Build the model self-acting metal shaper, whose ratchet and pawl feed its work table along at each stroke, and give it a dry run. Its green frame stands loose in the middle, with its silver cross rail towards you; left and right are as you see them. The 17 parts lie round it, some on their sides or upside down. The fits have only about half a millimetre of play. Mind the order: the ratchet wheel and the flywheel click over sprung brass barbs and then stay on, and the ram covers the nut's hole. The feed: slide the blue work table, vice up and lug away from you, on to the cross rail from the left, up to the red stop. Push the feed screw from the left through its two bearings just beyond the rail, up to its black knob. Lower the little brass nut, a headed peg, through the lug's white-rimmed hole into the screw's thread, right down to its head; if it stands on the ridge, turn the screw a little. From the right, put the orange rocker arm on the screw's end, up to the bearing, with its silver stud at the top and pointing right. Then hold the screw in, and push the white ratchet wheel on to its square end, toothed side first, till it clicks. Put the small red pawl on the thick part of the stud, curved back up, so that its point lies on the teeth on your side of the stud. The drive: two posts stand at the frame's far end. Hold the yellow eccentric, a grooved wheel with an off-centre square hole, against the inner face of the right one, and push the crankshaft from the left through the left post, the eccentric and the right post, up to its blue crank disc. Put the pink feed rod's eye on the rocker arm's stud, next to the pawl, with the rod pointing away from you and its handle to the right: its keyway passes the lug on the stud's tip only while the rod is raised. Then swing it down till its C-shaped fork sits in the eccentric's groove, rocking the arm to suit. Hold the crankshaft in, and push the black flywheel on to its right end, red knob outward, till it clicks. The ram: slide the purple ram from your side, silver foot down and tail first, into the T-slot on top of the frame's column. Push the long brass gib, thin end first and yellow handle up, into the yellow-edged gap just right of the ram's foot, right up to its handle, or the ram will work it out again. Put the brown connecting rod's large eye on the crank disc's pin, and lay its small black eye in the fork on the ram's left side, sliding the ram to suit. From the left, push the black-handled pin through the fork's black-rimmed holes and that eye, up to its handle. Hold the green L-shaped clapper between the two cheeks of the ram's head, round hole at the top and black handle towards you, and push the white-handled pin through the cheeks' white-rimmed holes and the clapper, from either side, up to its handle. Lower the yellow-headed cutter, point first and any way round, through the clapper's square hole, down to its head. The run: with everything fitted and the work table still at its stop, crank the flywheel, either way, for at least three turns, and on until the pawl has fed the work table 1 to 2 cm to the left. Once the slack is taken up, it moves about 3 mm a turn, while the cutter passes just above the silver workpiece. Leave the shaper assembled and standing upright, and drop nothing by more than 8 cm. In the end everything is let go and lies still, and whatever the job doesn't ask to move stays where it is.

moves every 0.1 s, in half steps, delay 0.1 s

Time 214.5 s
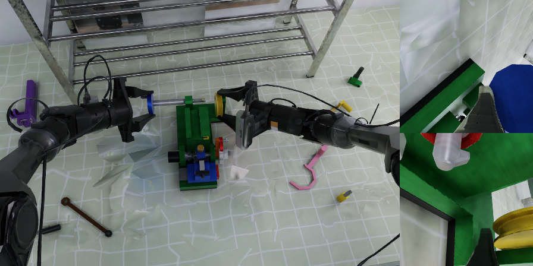C562 R512654348418532548495413549059 L473653346560554559493430571052

L504498501
L504498501
L504500501
L504500501
L506500501
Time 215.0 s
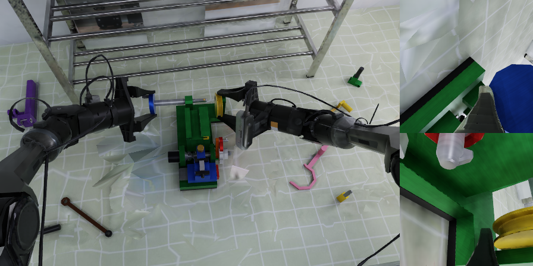C562 R512654348418532548495413549059 L473653346560554559493430571052

L506498501
L508498501
L510498501
L512498502
L516500502
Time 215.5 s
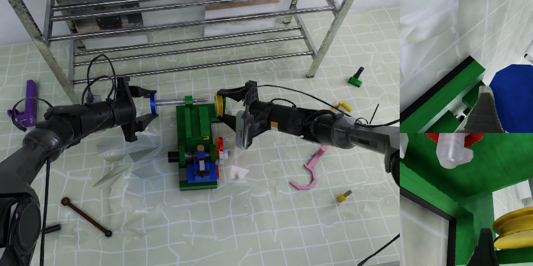C562 R512654348418532548495413549059 L474653346560554559493430571052

L516500502
L516500502
L516500502
L514498502
L514498502
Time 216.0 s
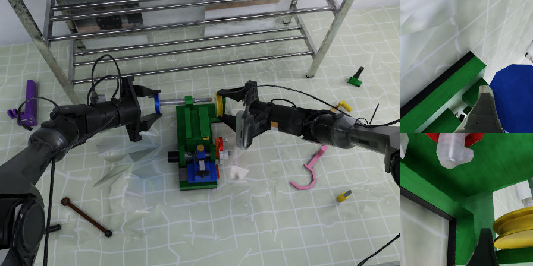C562 R512655348418532548495413549059 L477653346559554559493430571052

L512498502
L512498502
L512500502
L514500502
L514500502
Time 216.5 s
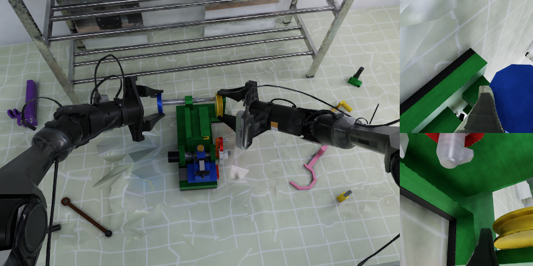C562 R512655348418532548495413549059 L478653346559554559493430571052

L514500502
L514498502
L514498502
L516498502
L516498502
